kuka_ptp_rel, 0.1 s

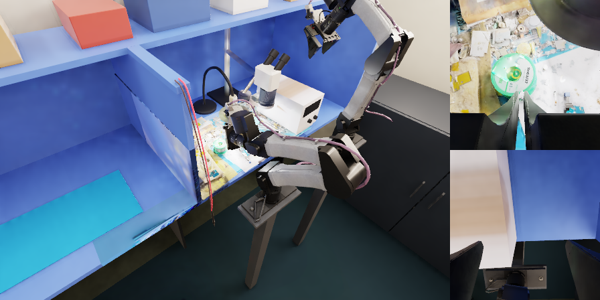R joints -12 84 111 -87 -5 -9, 274 -280 307, 50 -1 -86, -3 -100 -1, 87. L joints 6 40 13 0 15 11, 263 216 83, 88 -18 -43, -23 -97 -6, 5. Camera -284 658 713, 56 -44 -70, -62 -79 0

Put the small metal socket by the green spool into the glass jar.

L: PTP_REL {A1 3.55, A2 2.03, A3 2.70, A4 -2.80, A5 0.87, A6 1.61}
L: GRIP(0.0)
